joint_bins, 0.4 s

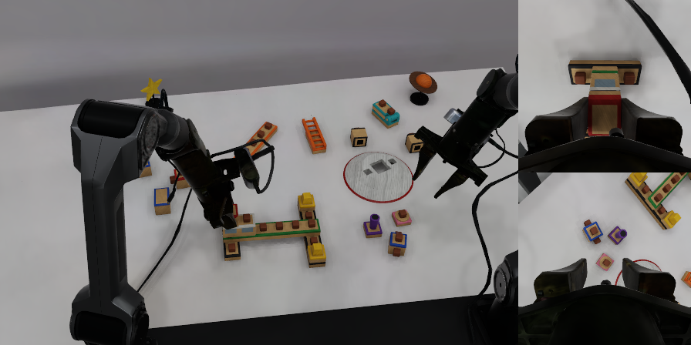R joints -9 100 -54 29 57 20, 279 -250 149, -4 39 -92, 70 66 25, 44. L joints -22 114 -58 -31 36 94, 296 123 83, -1 -34 -94, 100 0 0, 31. Camera -489 151 1047, 68 -7 -73, -11 -99 0

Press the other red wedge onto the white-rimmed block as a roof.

128 128 128 128 128 128 113 128 127 128 128 128 128 112
